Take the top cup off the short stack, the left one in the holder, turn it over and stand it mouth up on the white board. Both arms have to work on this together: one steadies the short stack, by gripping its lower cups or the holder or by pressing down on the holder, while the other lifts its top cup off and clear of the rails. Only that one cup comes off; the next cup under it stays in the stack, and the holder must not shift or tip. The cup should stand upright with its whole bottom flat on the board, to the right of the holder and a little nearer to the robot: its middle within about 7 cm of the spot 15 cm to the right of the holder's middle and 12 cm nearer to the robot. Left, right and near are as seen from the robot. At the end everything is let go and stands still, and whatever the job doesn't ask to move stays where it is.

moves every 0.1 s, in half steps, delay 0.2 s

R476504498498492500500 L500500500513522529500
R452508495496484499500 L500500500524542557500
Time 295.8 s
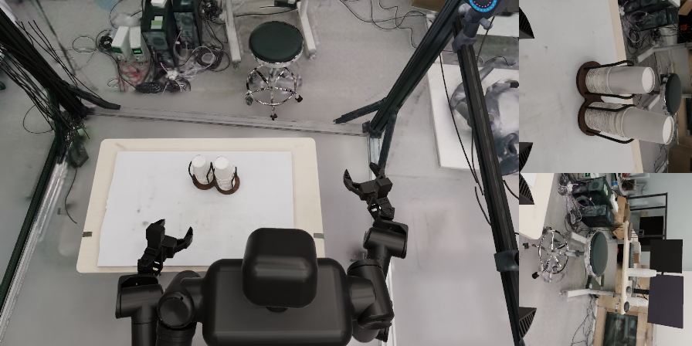C567 R598783382475523594596498527095e589781243 L435789327524558578596499471095e436746196

R432512493496482499500e539486485 L510514490521548563500e430408483
R426514492498484500500e542484481 L508514489519544561500e431422497
R431518489496486497500 L506512489516540554500
R430516491496486499500 L503508493519536552500
R428514493498488500500 L501506496520536555500
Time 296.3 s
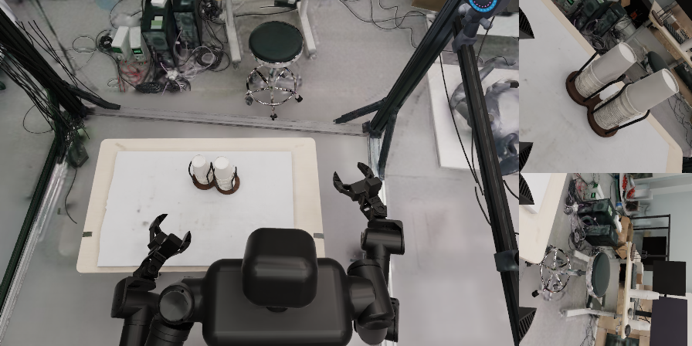C567 R583785380463525589592498539095e595779242 L435788327524553581564554446095e425733195

R424516492498488500500e525490499 L501506496518536554500
R448510494498492500500e533488498 L498504498512522535500
R450512493498490498500 L498504498514522535500
R436512492498488500500 L500502498519530550500
R424514492498486500500 L498502498520534557500
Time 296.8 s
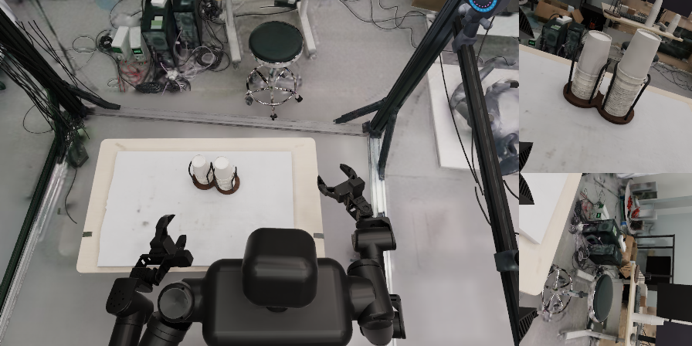C567 R569788379456527586589498546095e598778242 L435788327524550583524580445095e419727196

R452508497500492498500 L498500498512522535500
R449508499498492500500e514498513 L498502498511522537500
R438512496498490500500e515498519 L500500500519530552500
R426516494498486498500 L502498500522532557500
R452512497498490498500 L502498500514520535500
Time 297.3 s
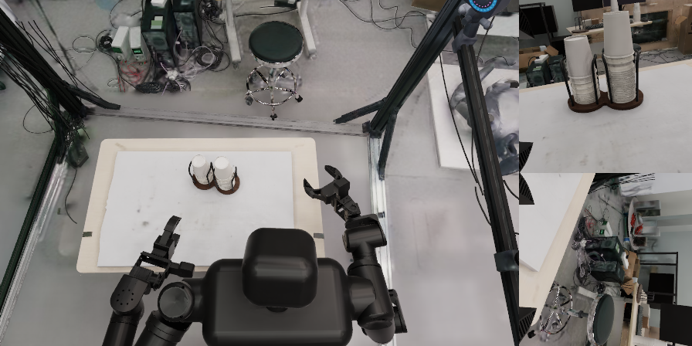C567 R552791378448528580584499555095e598778244 L434789327524547585468586461095e416726198

R451510499498492500500 L505500515511510516500
R440514497498490500500 L508502532514508515500
R428516495498486500500 L509502538516508513500
R429516497498486498500 L512500547518508514495
R425516496498484498500 L512502555517508517495
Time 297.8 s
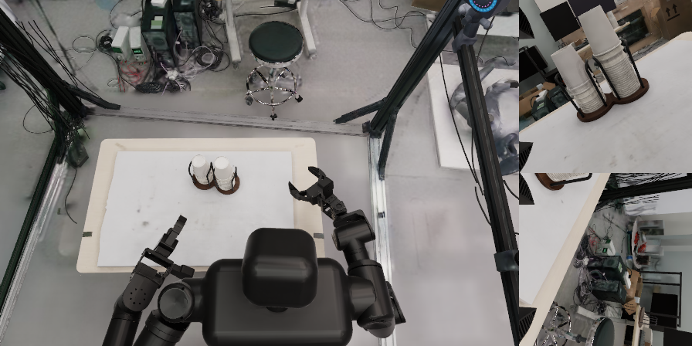C567 R537795376441530574578499563095e598779249 L435789332524541588445580477095e414730201

R440514497498486500500e502502533 L513502547514508513500
R441514499498486500500e503502537 L511502549515508515500
R435518500496484497500 L512504555521508520500
R453510499498488498500 L511500539514504513500
R457510500498486498500 L511502537514504513500
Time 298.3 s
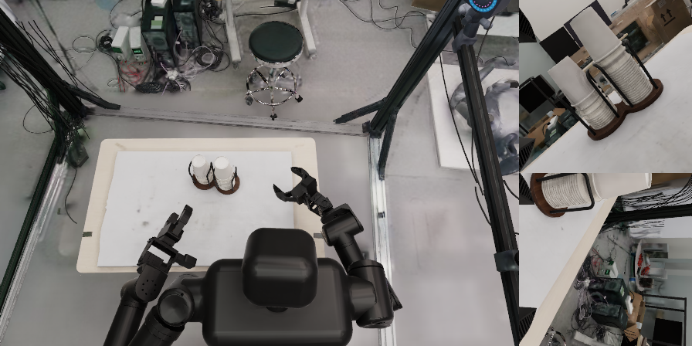C567 R521799376432533565569499572095e597780257 L438789345524532592431572493090e411740208

R447514498498482498500 L510502547521506520500
R441516499498480498500 L513504551524506523494
R443514499498480498500 L512504547522506524494
R451514503499482496500 L512504543522506523493
R455512502499482496500 L511502541522504523495
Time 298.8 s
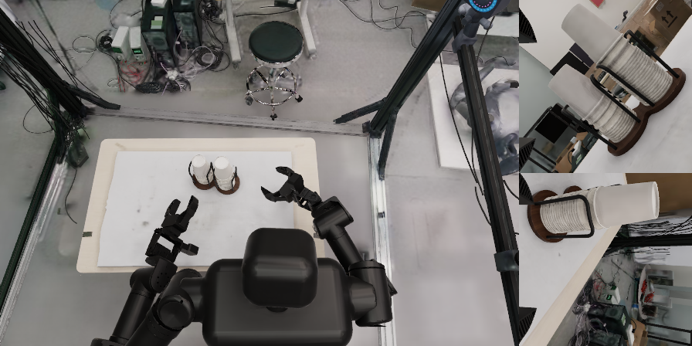C567 R508802375423535554557500582095e595781267 L440790355524520595419558508087e411751216

R457512502496480497500 L509504536522502524495
R461512503496480497500e501488551 L510502532522502524500
R467510504499480496500e503486551 L509504530522502524500
R471512503499480496500 L507504528522500524500
R473512503499482496500 L505504525522498524500
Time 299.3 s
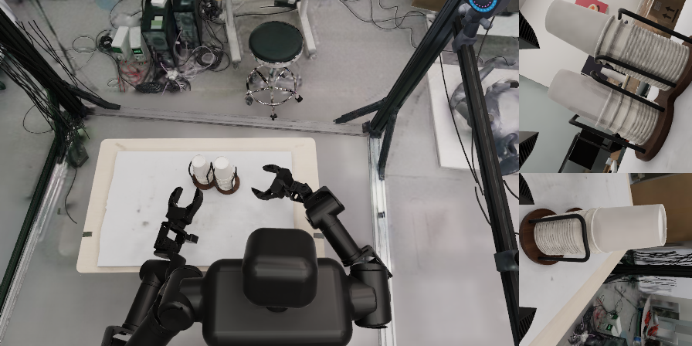C567 R498805375417538541544500590095e593779277 L442790363523508597409537519080e413760223

R473512503499482496500 L508504524522498524500
R475510503499480496500 L506504522522498524494
R481508505499482496500 L506504520520498522494
R489504504500490498500 L504504513512498514495
R489504504500492500500e504488523 L502502511506498509500
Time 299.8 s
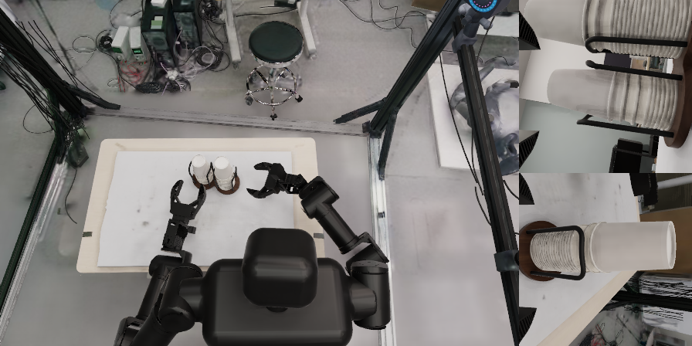C567 R491807376412542524527500596095e591776287 L443791370522492597403508522076e419768229

R490506500500492498500e504488523 L502500511507498507500
R493506505501494496500 L502502511507498507500
R494504501 L503502507505498505500
R492504500
R492506500
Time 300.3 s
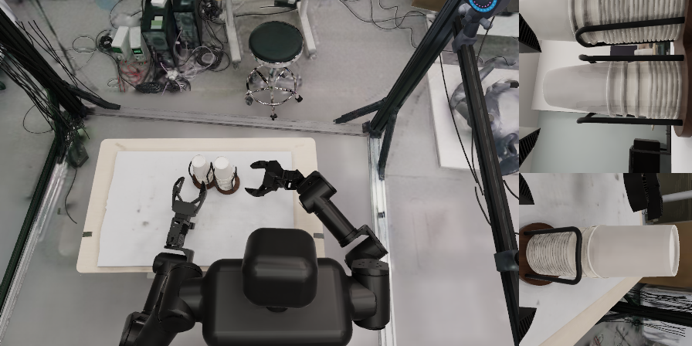C567 R489808376412542520522500598095e591774292 L443791372521488597402500521074e422771232

R489504502
R495502503e504494511
Re506494509
R502502502
hold
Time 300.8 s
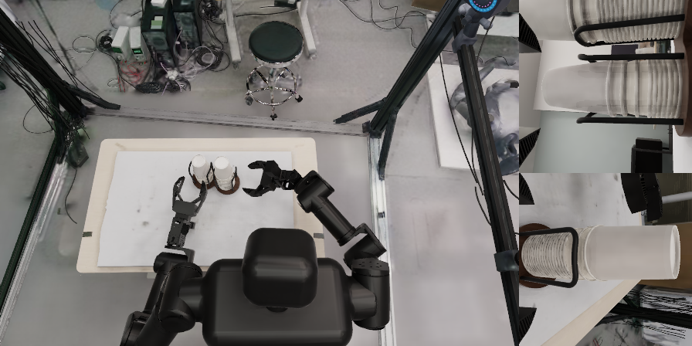C567 R487809376411542519521500598095e590774294 L444791372521488597402499521074e423772233

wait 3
R489506504 L503502515
R479512504 L507506530
R473514503 L509504536
R473514505 L509504536
R474512507500502500495 L507502536
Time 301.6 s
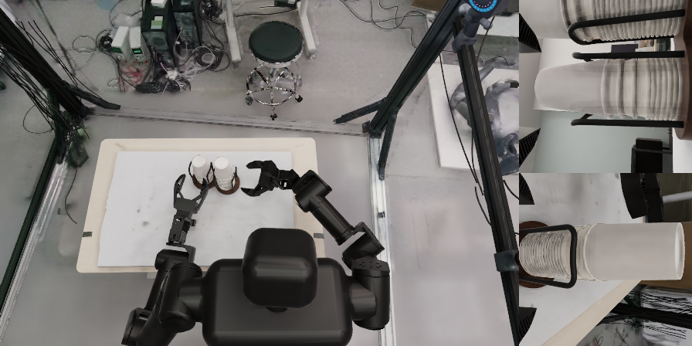C567 R484811377411542519521500598095e587774295 L445792376521488597402499521074e423774237

R477512506500502500495 L506502534
R479512504500500500495e495490517 L507502530
R479512504500500500493e496488522 L507502528
R485512505500500498492 L507502526
R486510501500500500492 L506502523
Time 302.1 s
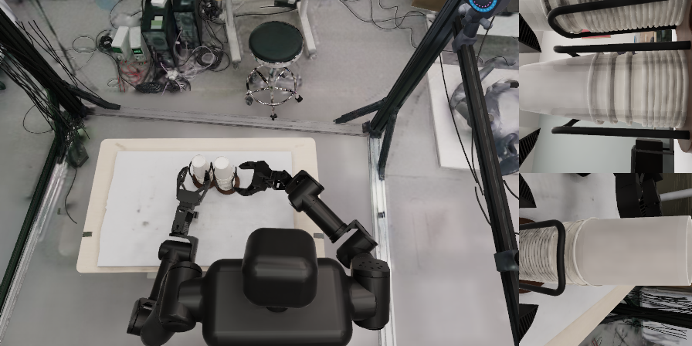C567 R478813378411542520522500597090e583773297 L446792384521488597402500521074e425776243

R489504502500500500495 L503502515
R493506503500500500494 L502500511500502500495
R491504502500500500495e503490515 L504502511498502500495
R492506500e505488517 L504502511498500500494
R498504502 L503500507
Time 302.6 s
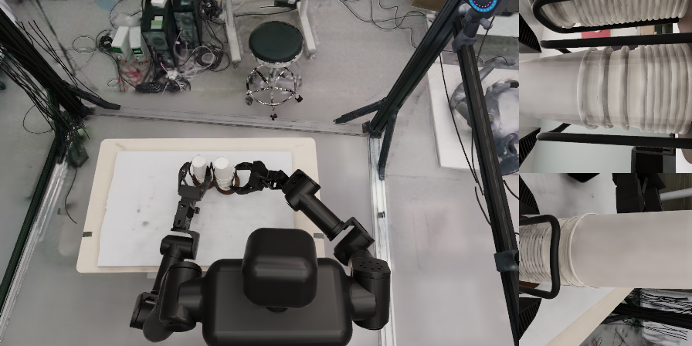C567 R475815379411542520523500597080e581772299 L447792388521488597402500521073e426778247

R500504500500500500492 L501500506500500500495
R502502500500500500495 L502502511
R502500500498500500492 L502502511
R500500500498500500492 L503500507500500500492
R500500500500500500492e507494507 L502502502500500500495
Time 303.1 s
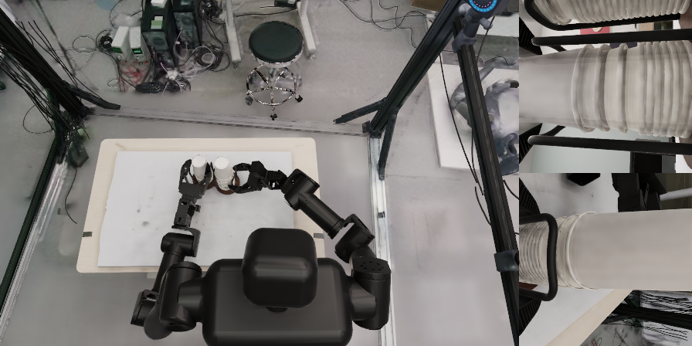C567 R474816379412542520523500597072e582771301 L448792390521488597402500521066e426778249

R500500500500500500492e507494507 L502502500500502500492
R500500500500500500495 L500502500500502500492
R500500500500500500495 L500500500500500500492
R500500500500500500506 L500500500500500500495
L500500500500500500495
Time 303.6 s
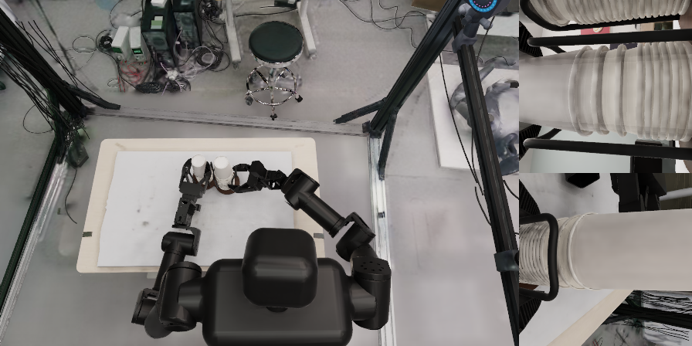C567 R474816379412542520523500597069e583770302 L448793391521488597402500521060e426778250

L500500500500500500506
hold
hold
hold
L500492500
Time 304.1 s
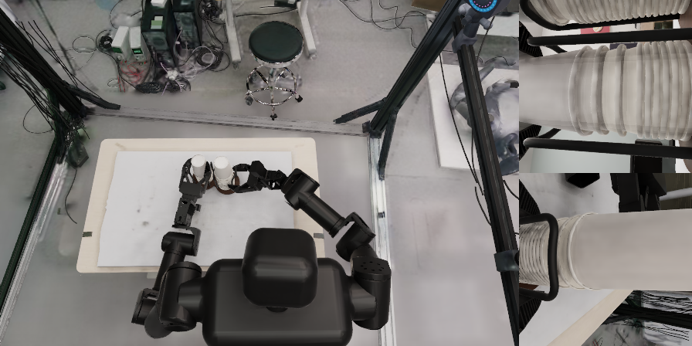C567 R474816379412542520523500597069e583770302 L448793391521488597402500521060e426778249

L500484500
L500472498
L498468498
L496466497
L496468497
L496470497
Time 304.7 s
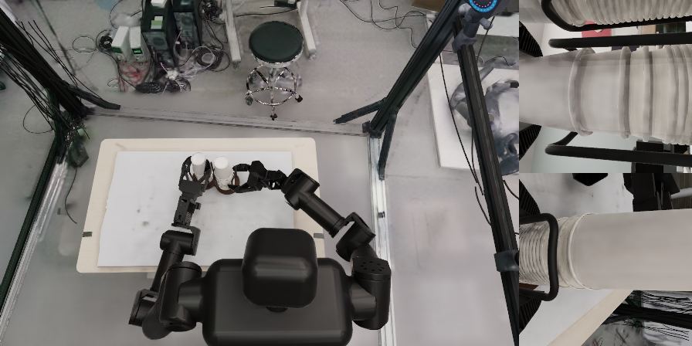C567 R474816379412542520523500597069e583770302 L448786391521487597402500521060e424777248

L496470497
L496452497
L496432499
L498428498
L497434495
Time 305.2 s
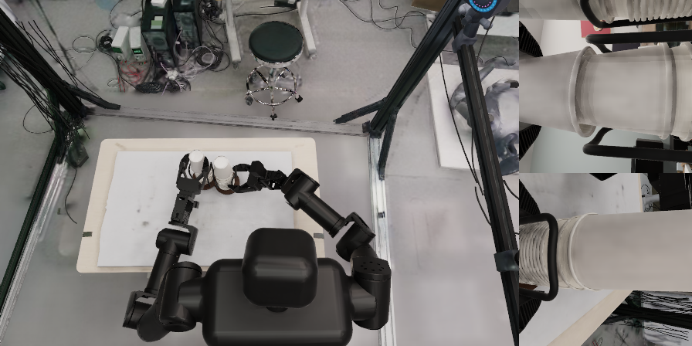C567 R474816379412542520523500597069e583770302 L448777391521487597402500521060e420774246

L494434477
L489440459
L491470470
L496490487
hold
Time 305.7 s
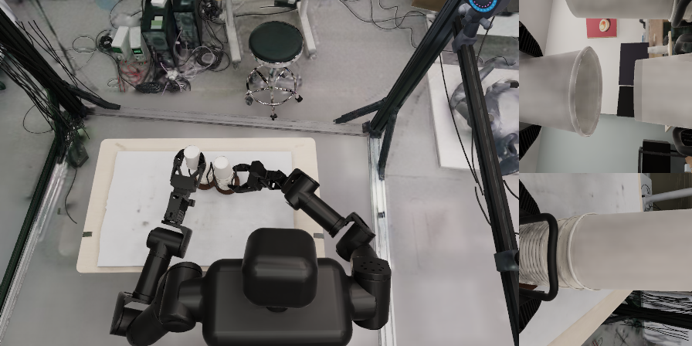C567 R474816379412542520523500597069e583770302 L447763386521487597402500521060e414770243

hold
hold
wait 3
R502498500500500500526 L500500500489506463500
R504498499500500500526 L500500500477512428500
R507492497500500500521 L500496500472514409500
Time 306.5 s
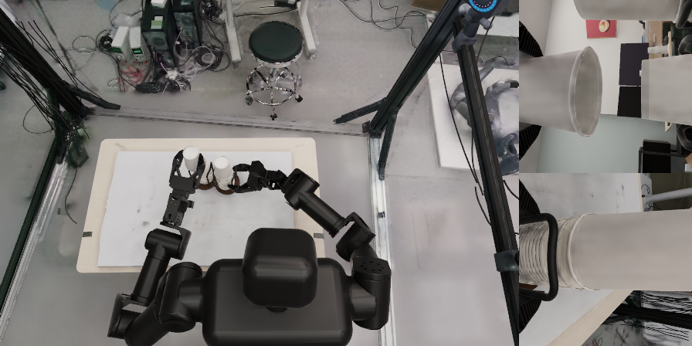C567 R474816379412542520523501597073e583770302 L446764385521489597403512523060e414770242

R509490496500500500510 L500496502470512401500
R522480492 L498494502471510397500
R535472488e547490497 L496494501469508396500
R541464487e554488494 L493498503466506398500
R541464487 L495496503466506398500
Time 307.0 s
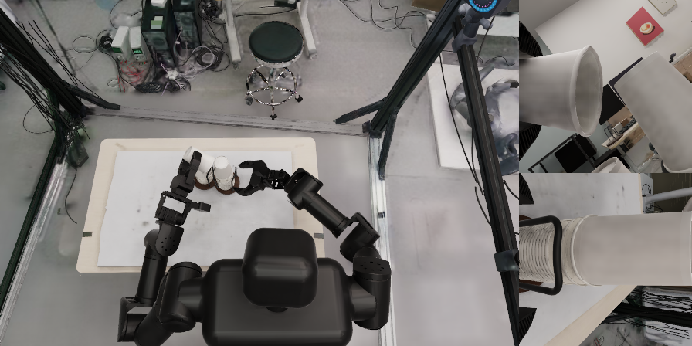C567 R478813379412543521523501597095e587770302 L447764385526495597448583518060e419773241

R539460487 L495502481475504428500
R541464485 L494508456485502461500
R535468486 L509522443487502473500
R531472487 L523532441486502475500
R525478488 L526530450490502478500
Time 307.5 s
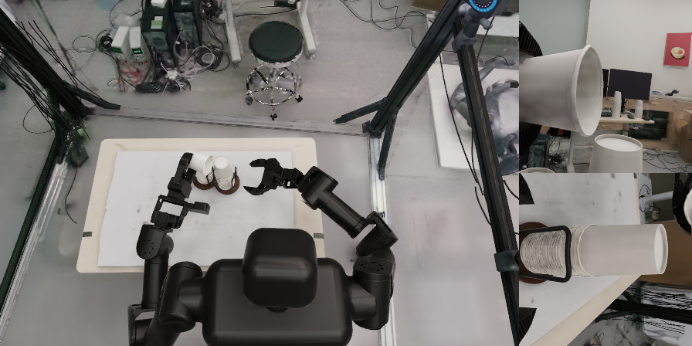C567 R489804376412543521523500597095e599767299 L447765379528500596511599497060e426775237

R522480490 L534534460490500480500e510484455
R523478488 L544538463488500477500e509484461
R520482490 L549538467490502480500
R518482491 L548540472490502478500
R518484489 L551542475488502475500e512492480
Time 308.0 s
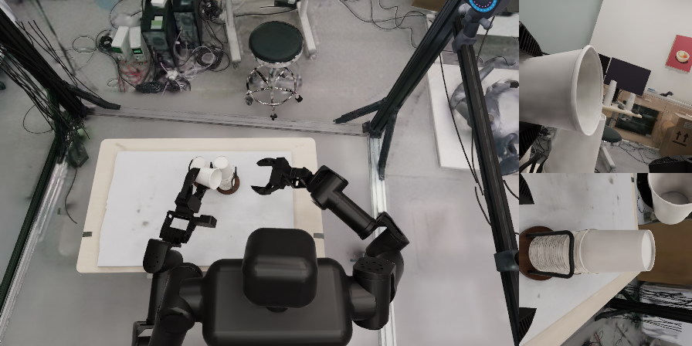C567 R497798375412543521523500597095e607764297 L456774368530504595531594486060e431772225

R518484491 L547540478490500478500e499490484
R516486491 L550542481490500480500
R516486491 L556546482488502477500
R514488492 L550542485488500477500e505500497
R514488492 L547544487488500477500e496500501
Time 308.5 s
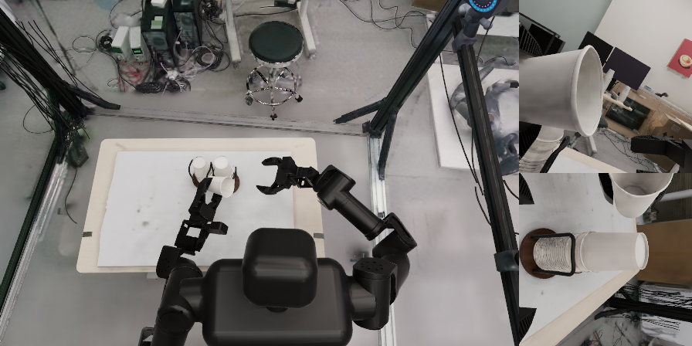C567 R502794373412543521523500597095e611762296 L468784362532507595549585478060e434771221

R514488492 L556548486488502477500
R512490492 L547544490489500482500
R510490492 L544542494488498477500
R512488492 L548546493485498471500e497508514
R509492494 L536532495490500480500e479502516
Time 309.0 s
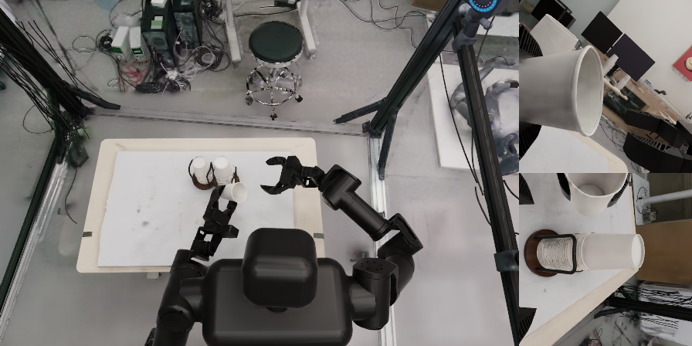C567 R505792373412543521523500597095e614761294 L479793360533510594562573470060e437772220

R509494494 L535532496491502484500
R510492492 L537540497486498475500
R512488492 L542546496484498468500
R510490492 L539542497484498468500e498510520
R505494493e501504492 L535542498483498470500e490510522
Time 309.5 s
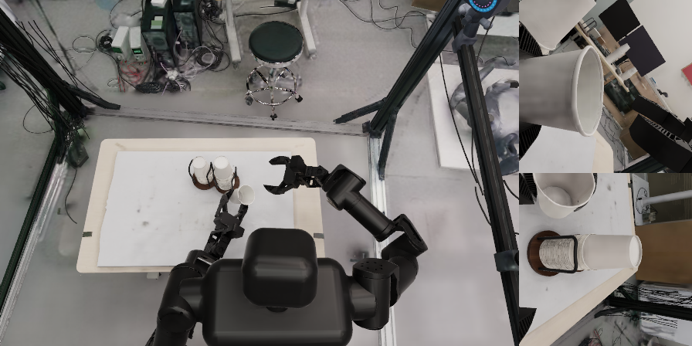C567 R508789372412543521523500597095e616760293 L488803358535514593576553464060e439774223

R501500496 L533540498483500472500
R497500495 L527536499483498470500
R497500495 L522534500483496470500
L520532500483496470500e492508519
L518530499483496470500e481506523
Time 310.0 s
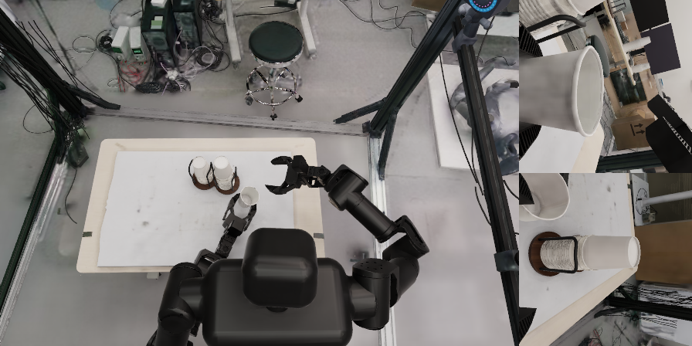C567 R509788372412543521523500597095e617760292 L495813357537518591588524460060e441776226

L516528501486498479500
L514526501489498484500
L512524500496500491500
L508522500e481504523
L506516501e473502523
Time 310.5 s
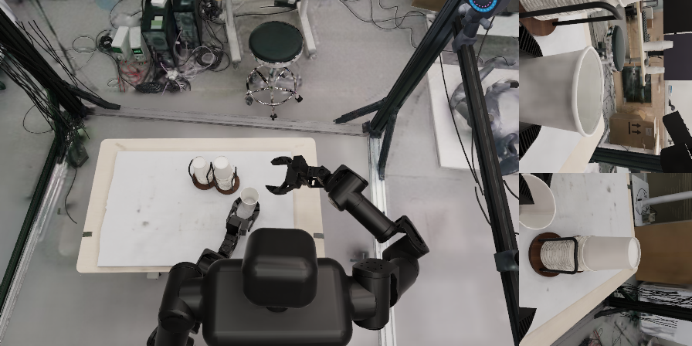C567 R509788371412543521523500597095e617760292 L498820357538521590592501461060e441778229

L506512501
L508510501
L504512501
L504506501e487502514
L504508501e483500515
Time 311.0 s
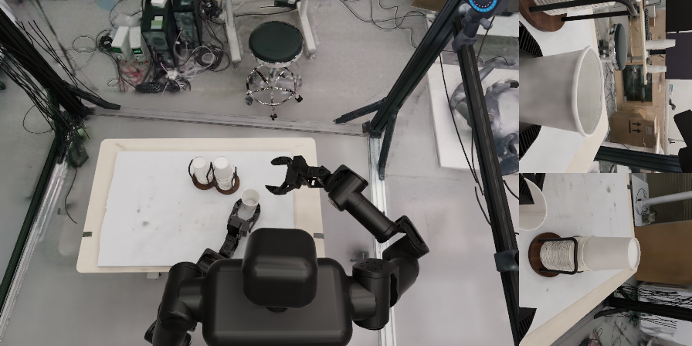C567 R509788371412542521523500597095e617760292 L499824357539521590592500460060e438778232

L504508501
L504510501
L502506500
L502504500
L504500503
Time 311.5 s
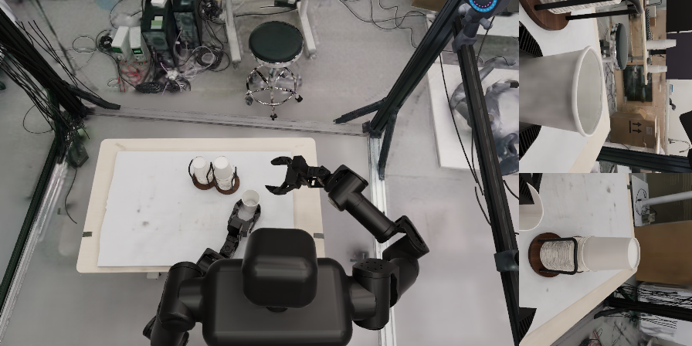C567 R509788371412542521523500597095e617760292 L499826357539521590592500460060e437779234

L504500503
L504500501
hold
hold
hold
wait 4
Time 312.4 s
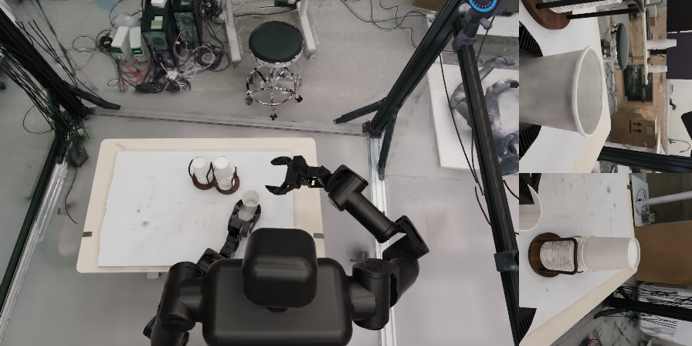C567 R509788371412542521523500597095e617760292 L499826357539521590592500460060e437779235

L500498502500500500514
L500500500500500500512
L500500500500500500510
hold
hold
hold
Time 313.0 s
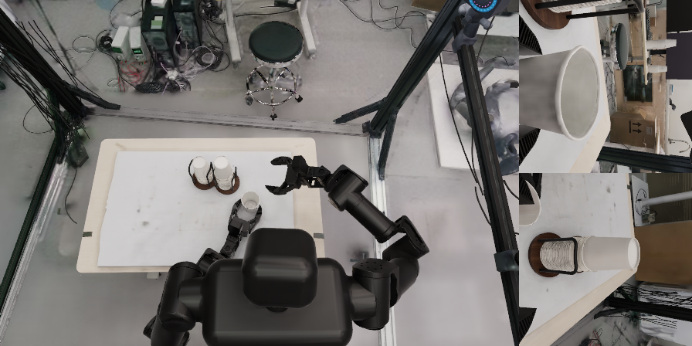C567 R509788371412542521523500597095e617760292 L499826357539521590592500460071e437779234

hold
L494486487500500500523
L489474473500500500523
L478452453498500502518
L470434441498500502508
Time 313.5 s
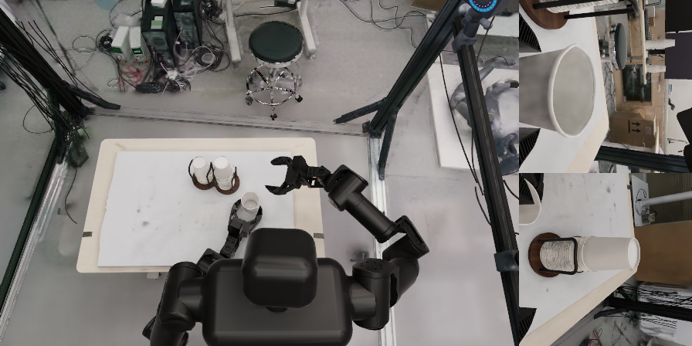C567 R509788371412542521523500597095e617760292 L499823355539521590592500460086e434776231

L473414440
L476410443
L486444467
L494484487
L496502497
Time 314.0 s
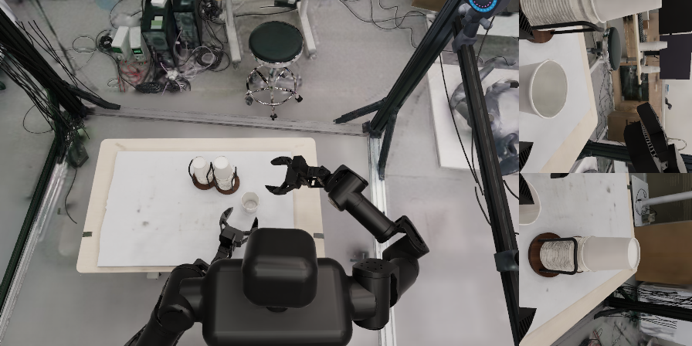C567 R509788371412542521523500597095e617760292 L494805343539521590592500460094e425767221

hold
hold
hold
hold
hold
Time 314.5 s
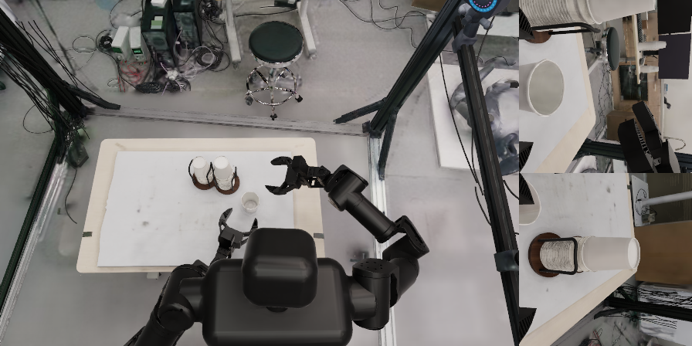C567 R509788371412542521523500597095e617760292 L494805342539522590592500460094e424766220

hold
hold
hold
hold
hold
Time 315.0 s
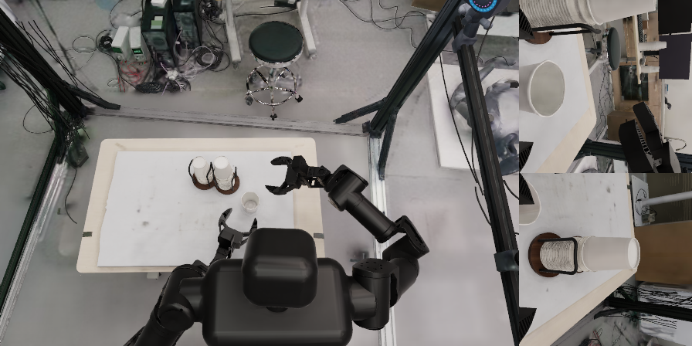C567 R509788371412542521523500597095e617760292 L493805342539522590592500460094e424765220

hold
hold
hold
hold
hold
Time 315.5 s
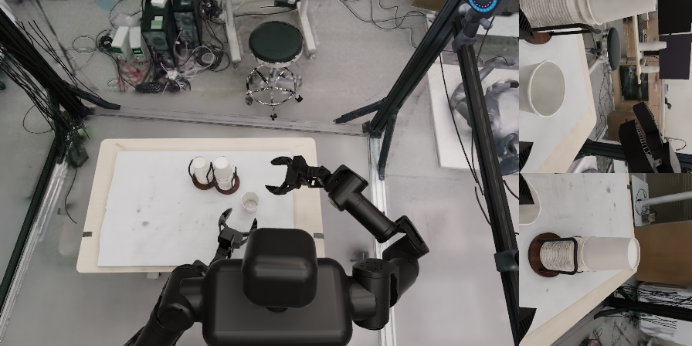C567 R509788371412542521523500597095e617760292 L493805342539522590592500460094e424765220

done
